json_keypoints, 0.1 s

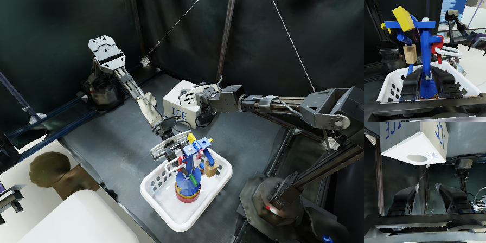R 138 -8 213, 45 78 -44, -88 47 -7, 46. L -131 -212 168, -34 -94 -6, -94 34 1, 18. Camera -345 -354 654, 54 42 -73, 62 -79 0
{"right": {"points": [83.8, -101.0, 265.9, 166.9, -23.1, 215.7, 108.7, 8.0, 211.3]}, "left": {"points": [-90.5, -99.1, 175.2, -149.4, -205.1, 167.7, -113.6, -218.2, 167.4]}}

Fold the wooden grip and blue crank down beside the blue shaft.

{"right": {"points": [83.7, -100.9, 266.1, 167.2, -23.3, 215.7, 108.3, 8.2, 211.2]}, "left": {"points": [-90.5, -99.2, 175.3, -140.7, -208.3, 167.7, -121.9, -215.1, 167.5]}}
